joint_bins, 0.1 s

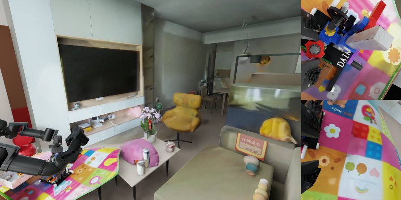R joints -55 -42 41 -91 -127 67 -56, 515 -129 239, 35 38 -86, 27 -92 -29, 46. L joints -81 25 -103 -72 15 -8 -74, 417 32 116, -34 -24 -91, -62 78 3, 38. Camera -243 -1218 1021, 89 39 -24, 41 -91 0

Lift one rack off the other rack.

128 128 128 128 128 128 128 143 126 129 128 125 129 130 126 121
